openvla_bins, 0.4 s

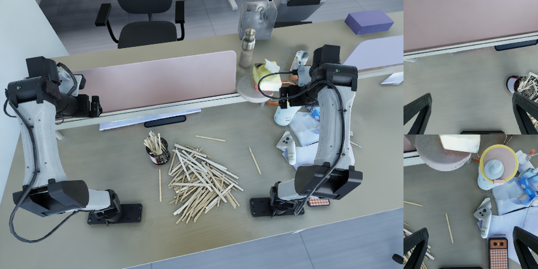R 318 -112 758, 0 8 100, 100 -5 0, 98. L -390 -80 740, -2 6 100, 100 -3 2, 98. Camera 896, -1 -52 -85

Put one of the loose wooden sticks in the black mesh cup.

117 144 149 115 126 122 217 128 128 128 128 128 128 255
